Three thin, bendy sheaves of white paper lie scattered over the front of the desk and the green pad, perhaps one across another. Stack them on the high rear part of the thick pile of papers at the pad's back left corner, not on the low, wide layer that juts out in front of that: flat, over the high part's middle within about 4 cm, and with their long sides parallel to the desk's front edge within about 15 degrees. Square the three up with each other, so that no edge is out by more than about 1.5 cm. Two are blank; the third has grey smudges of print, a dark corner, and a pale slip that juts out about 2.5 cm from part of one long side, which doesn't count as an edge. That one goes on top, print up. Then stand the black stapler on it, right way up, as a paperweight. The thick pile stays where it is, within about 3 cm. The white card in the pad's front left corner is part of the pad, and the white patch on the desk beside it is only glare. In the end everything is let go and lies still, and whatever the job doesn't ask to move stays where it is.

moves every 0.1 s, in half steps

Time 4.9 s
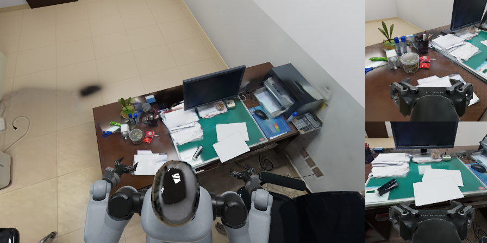C558 R590788356485561578598499520102e572750208 L416789366529560575594497467102e409741213

R506508509511492491460
R513516516521484480460
R517530514519482479460
R516530516522480478460e528494504
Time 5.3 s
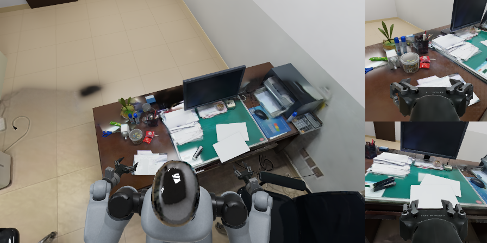C558 R591789358484553583594484529060e573750208 L416789366529560575594497467102e409741213

R518528517522480478462e528500509
R520532513519482479475
R519528518522482478490
R519528518522482478500
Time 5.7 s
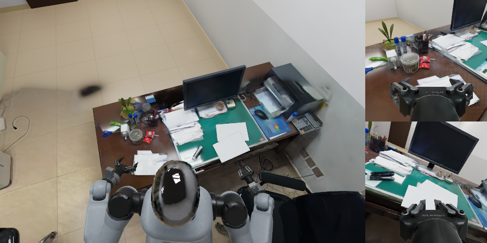C558 R594794362478539589583460538023e578753212 L416789366529560575594497467102e409741213

R519528518522482478500
R521526519524482478500
R521526519523482479500
R521528519522482478500
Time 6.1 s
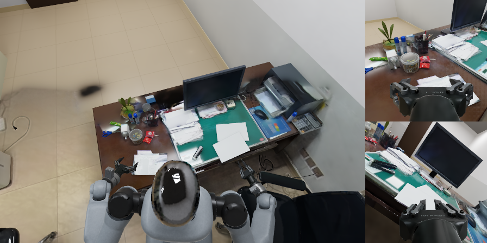C558 R596798364471528591571442540023e582758218 L416789366529560575594497467102e409741213

R522526522523482477500
R522526522522482478500
R522526522522482478500
R522524522523482479500e762322583
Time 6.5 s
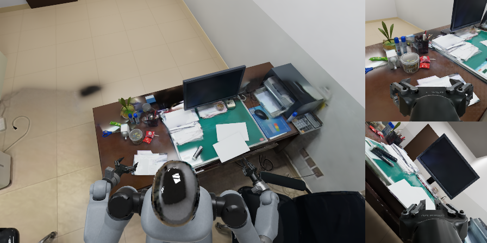C558 R600801370464515592555423534023e596758229 L416789366529560575594497467102e409741213

R509540508521474473500e763306639
R510552499524470468500e704352667
R519554496527468463500e642408669
R528548497528468461500e585458650
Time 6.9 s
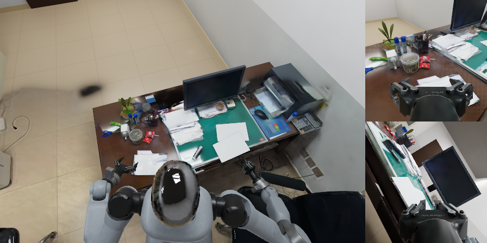C558 R599807372453507588537411527023e623741248 L416789366529560575594497467102e409741213

R528546502530470462500e537508618
R520546513526476469500e499546581
R507546519521482476500
R502538518521486480500
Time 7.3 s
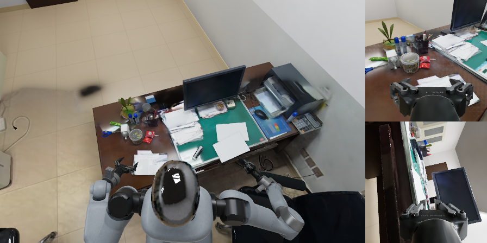C558 R600817372438503578513402514023e625747265 L416789366529560575594497467102e409741213

R506526516513492487500
R507522512508496491500e494516542
R504522505508494491500e497512541
R499524502506494492500
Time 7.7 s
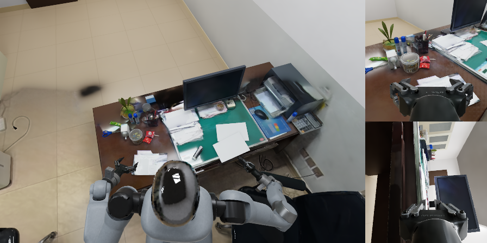C558 R600822373434502575505400507023e623752273 L416789366529560575594497467102e409741213

R502518504506496494500
R501514503506496494500
R502514504503498495500
R501514503505498496500
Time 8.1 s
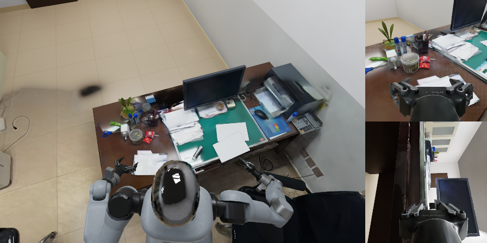C558 R600825373432502573501400503023e621755278 L416789366529560575594497467102e409741213

R499514502505496496500e494508530
R501510503e499500526
R501506503
hold
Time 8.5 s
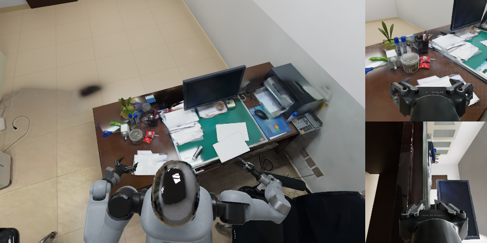C558 R600827374431502572500400502023e620756282 L416789366529560575594497467102e409741213

hold
hold
R493500517
R485500533
R481498540
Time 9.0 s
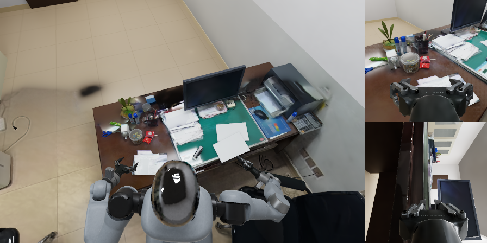C558 R599827378431502572499400502023e620757283 L416789366529560575594497467102e409741213

R481496540
R487498527
R493498514
R497500505500500500477
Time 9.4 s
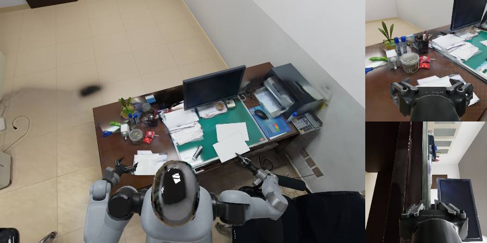C558 R596827382431502573499400502017e619758285 L416789366529560575594497467102e409741213

R499500502500500500477e504494505
R499500502500500500488
R498502499
hold
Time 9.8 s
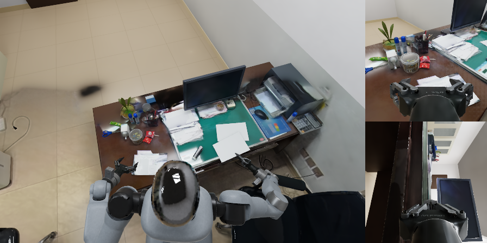C558 R596826383431501573499400501005e619757286 L416789366529560575594497467102e409741213

hold
R499480497
R499460497
R498444499
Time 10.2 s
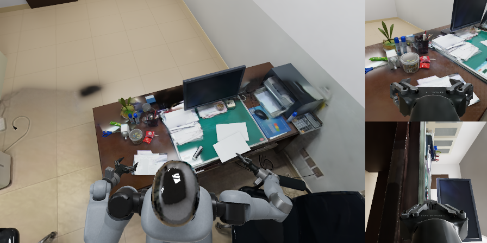C558 R597822382431503573498400503005e622753282 L416789366529560575594497467102e409741213

R496440502
R496460502
R497482501
R497496501
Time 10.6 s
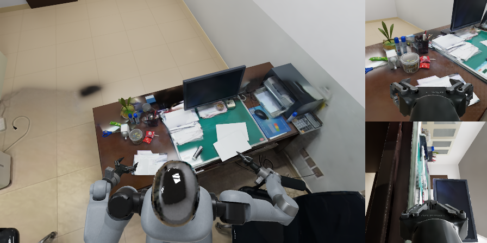C558 R596817382431503572499400502005e626749279 L416789366529560575594497467102e409741213

R501496503
R501494503
R501496503
R501496503
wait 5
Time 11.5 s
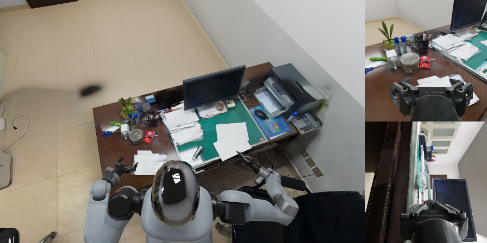C558 R596816382431502572499400502005e626747279 L416789366529560575594497467102e409741213

R470466509
R438432517
R416414518502500501496
R410420517
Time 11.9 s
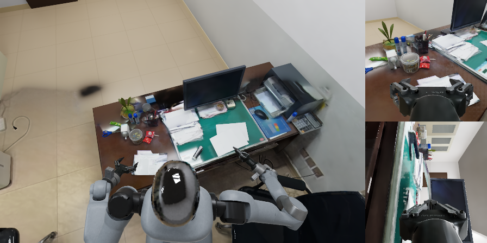C558 R586805387433503575498400502005e630740274 L416789366529560575594497467102e409741213

R411444511499498502496
R420464512
R427476512498500499496
R430480516
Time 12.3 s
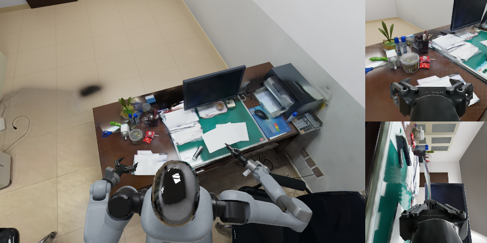C558 R571798390434504575498400504005e632736272 L416789366529560575594497467102e409741213

R425484515
R423488518
R449488512501500503496
R452488511
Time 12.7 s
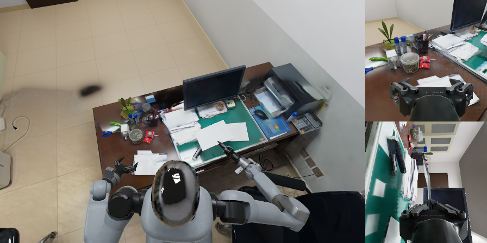C558 R559796394434504575498400504005e631739273 L416789366529560575594497467102e409741213

R438494517498502499496
R423488518
R448488509
R452490511500502500496
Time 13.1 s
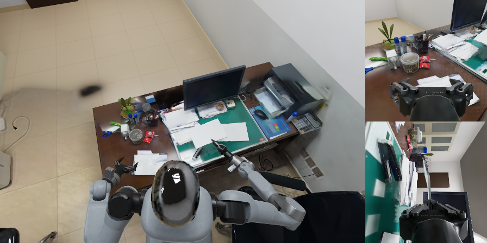C558 R548795397435505576497400505005e629743274 L416789366529560575594497467102e409741213

R440492518
R420484516
R450488510
R452490511499500502496
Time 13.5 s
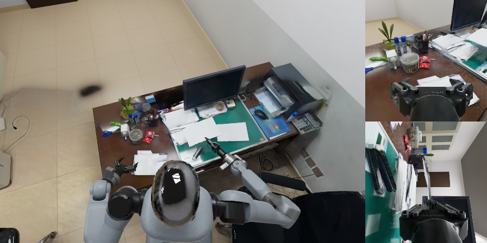C558 R537794400436506577497400505005e626749276 L416789366529560575594497467102e409741213

R440492518
R421484517501500503496e466548508
R450488510e474534502
R454490515502502501496
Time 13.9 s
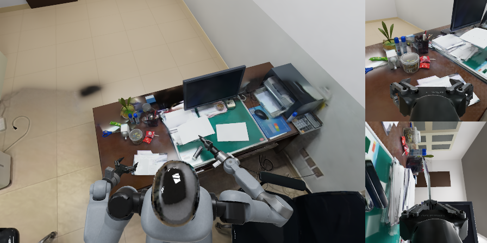C558 R526793403437506577497400506005e620756278 L416789366529560575594497467102e409741213

R444498523
R429492520499500502496
R443508532
R451520544498500499496
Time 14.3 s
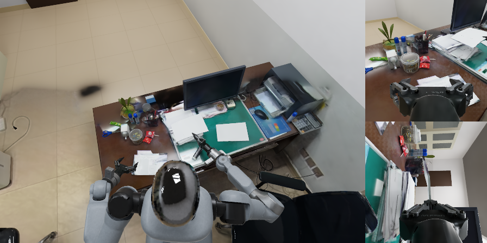C558 R514794409437507578497400507005e614763283 L416789366529560575594497467102e409741213

R470524538
R479528539498502499496
R481542547497502498496
R480540544496500499496
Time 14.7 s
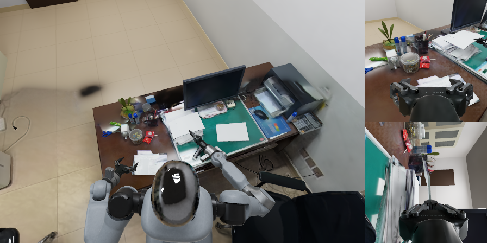C558 R510800417438509578497400509005e607768290 L416789366529560575594497467102e409741213

R483536551497500498496
R481536557497500498496
R483526547
R483522551497500498496
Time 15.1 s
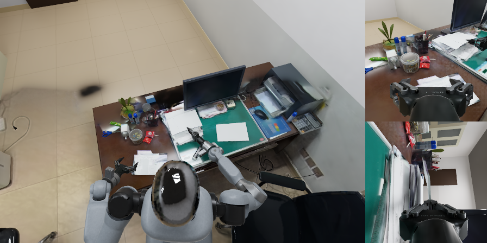C558 R506807428438512578496401512005e599772299 L416789366529560575594497467102e409741213

R479520560495500497496
R483508544e466510530
R489512531492500497496e476508522
R491524532484500494496
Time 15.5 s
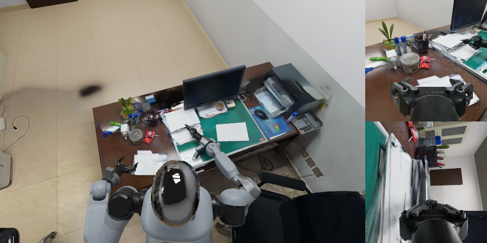C558 R503811436438518577493402517005e594773306 L416789366529560575594497467102e409741213

R492508523492500497496
R496498509
R500506500484500494518
R499508497471500490518
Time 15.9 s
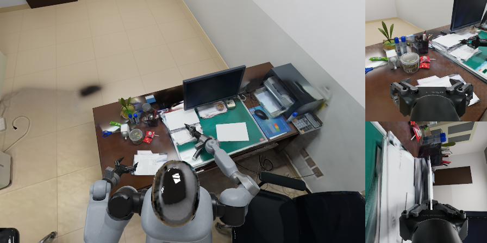C558 R502813438439528574490405528013e593773309 L416789366529560575594497467102e409741213

R502500497472500488513
R503506492472500488500
R507506478483500493500
R510496471
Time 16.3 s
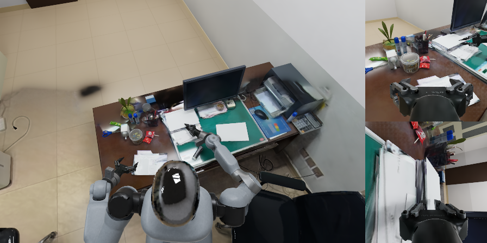C558 R503813436441543569485411542021e595771310 L416789366529560575594497467102e409741213

R517494453
R516482451
R511480469
R513462463
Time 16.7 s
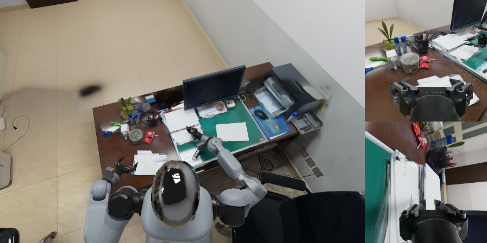C558 R505811429441543569485411543021e600770304 L416789366529560575594497467102e409741213

R518438447
R513452463
R500482486
R499504494e494508494
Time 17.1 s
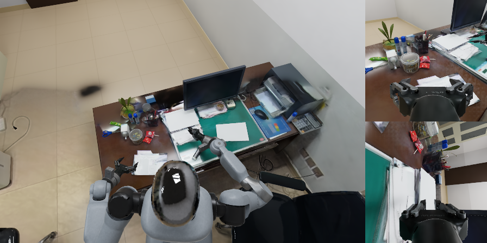C558 R508803423442543569485411542021e606767299 L416789366529560575594497467102e409741213

R501504496e494506494
R498502496
hold
hold
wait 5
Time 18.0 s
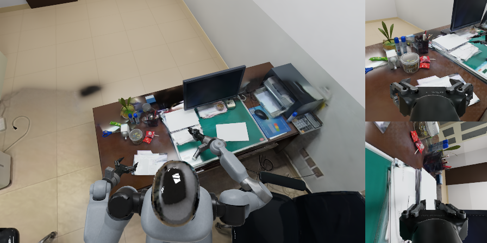C558 R508803422442543569485411543021e605768299 L416789366529560575594497467102e409741213

R523502506493512507540
R545506511486524514540
R556508513483528515540
R558508514483528515533
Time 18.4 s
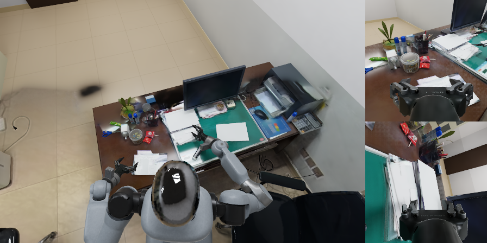C558 R516804425449545573501415553069e605769295 L416789366529560575594497467102e409741213

R557504516483528515521
R555506515482528517510
R553504514483528518500
R554506512483528515500
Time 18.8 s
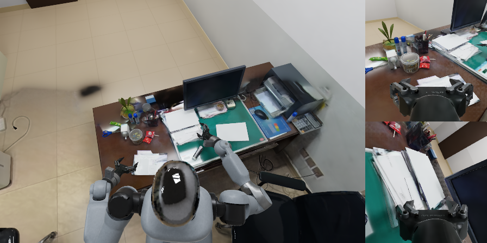C558 R527804429458549576520423561084e604771292 L416789366529560575594497467102e409741213

R554506512483528515500
R553504514483528518500
R555506515483528518500e477518494
R557508516483528515500e475518498
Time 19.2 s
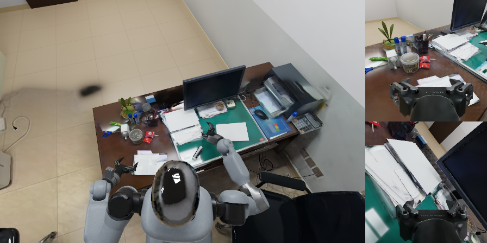C558 R540805433469556577544436564084e600773291 L416789366529560575594497467102e409741213

R556508513482530517500
R556508513482530517500
R555508515482528517500
R557506516483528518500
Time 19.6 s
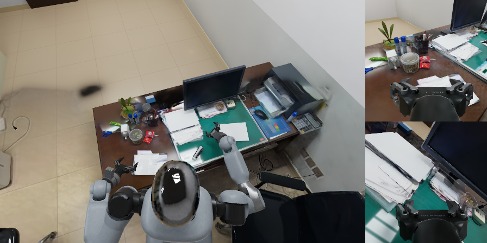C558 R551807437478563574564452560084e596776293 L416789366529560575594497467102e409741213

R560504518484530516500
R558506517483530515500e466514523
R557506519482528517500e420534526
R560508518483528518500
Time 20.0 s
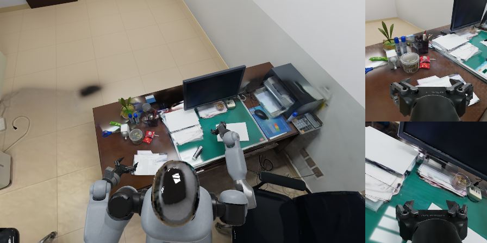C558 R563808440485570570578464552084e588779297 L416789366529560575594497467102e409741213

R562514519484532521500
R562518519483532522500e373512564
R534508513491518513500
R536510514492516512500
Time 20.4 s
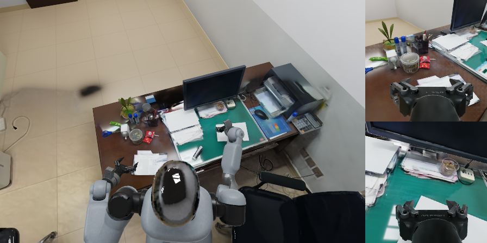C558 R575811444490575565589478539084e564784307 L416789366529560575594497467102e409741213

R555524515486522514500
R544514517491520513500
R538512516491518513500
R544520513487518513500
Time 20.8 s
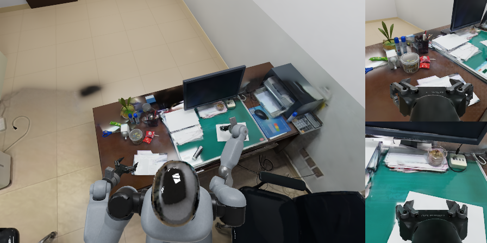C558 R588816446493581558596489526084e555780318 L416789366529560575594497467102e409741213

R542514516491518513500
R519508511494510508500
R514510507496508507500
R518508509496508507500
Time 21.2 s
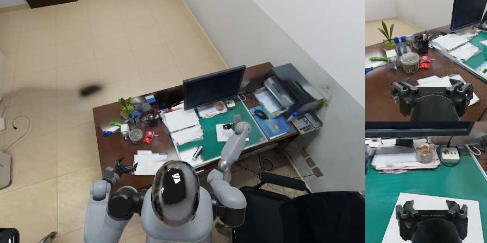C558 R594818448493583555598496519084e552775326 L416789366529560575594497467102e409741213

R523508506494510506500
R517506507495508504500
R513504506495508504500
R509504504496508502500
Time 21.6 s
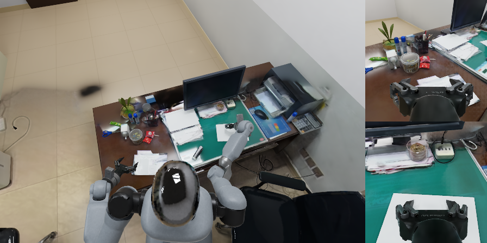C558 R598820449493584553599499515084e553772330 L416789366529560575594497467102e409741213

R508502506498506503500
R509504504496508502500
R508502506496508502500
R505502503496506502500
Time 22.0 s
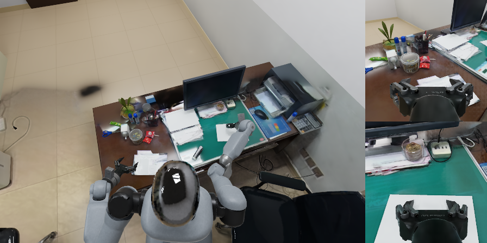C558 R600821450492585552599501513084e553770333 L416789366529560575594497467102e409741213

hold
hold
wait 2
R497504529500500500500
R492508559
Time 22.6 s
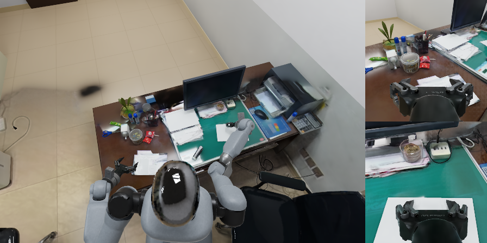C558 R600821454493585552599501512084e554768335 L416789366529560575594497467102e408741213

R489506553 Le475474498
R491520535 Le468468498
R497536527 L502504497
R497530512
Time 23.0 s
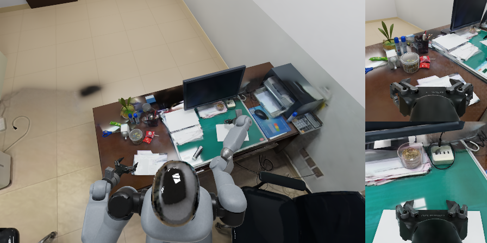C558 R598826462492585552599501512084e556763341 L416789365529560575594497467102e405738213

R498518499
R505506489 Le468468501
R504504479 Le466464501
R507506461500496500500
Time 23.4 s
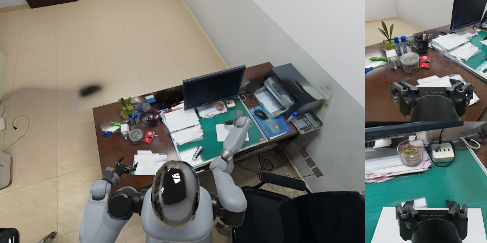C558 R599826460492585552599502512084e556764340 L416789365529560575594497467102e402735213

R510506449500492500500
R517506442498492499500
R521506440498492496500 Le473472504
R523508441499492497500 Le469468503
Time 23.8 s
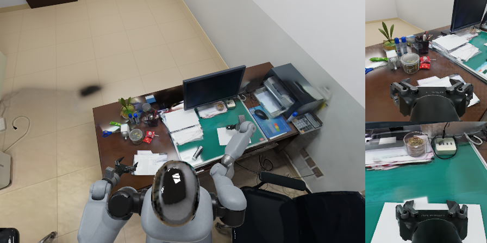C558 R600826449487584552598502520084e556771332 L416789366529559575594497467102e400733213

R521508440499492497500
R522508438497492498500
R519508438497492498500
R519510446499492497500 L513520516491496503484e454498529
